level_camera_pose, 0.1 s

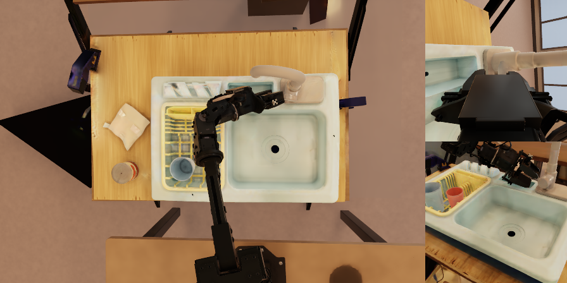R 40 799 66, 82 48 32, 53 -85 -8, 25. Camera 913, -10 99 -3, 100 10 0
R510700266582548532553415492025

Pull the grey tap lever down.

R510700266581549532553416492024
